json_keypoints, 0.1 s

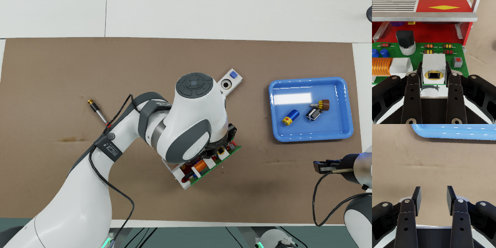R 388 -440 221, 0 0 -100, 10 -100 0, 38. L 428 -117 209, -36 -28 -89, 61 -79 0, 33. Camera 440 -9 867, 11 1 -99, 1 -100 0
{"right": {"points": [388.2, -439.9, 340.6, 385.5, -410.5, 220.6, 391.2, -468.6, 220.5]}, "left": {"points": [471.8, -83.1, 315.2, 444.4, -137.7, 208.5, 411.7, -95.6, 208.7]}}

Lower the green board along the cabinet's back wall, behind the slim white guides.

{"right": {"points": [388.2, -439.9, 340.5, 385.4, -410.3, 220.6, 391.2, -468.7, 220.5]}, "left": {"points": [472.0, -86.0, 306.3, 434.3, -127.5, 199.7, 421.9, -111.6, 199.8]}}
